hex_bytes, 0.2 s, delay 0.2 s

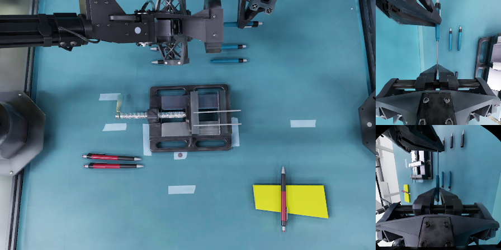R 94 656 380, -32 81 -48, -2 51 86, 9. L -24 668 374, 34 81 47, 2 50 -87, 0. Camera 782, -4 98 22, 100 4 0

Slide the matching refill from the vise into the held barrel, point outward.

800800800800800800FFF83B801819800800800FFF
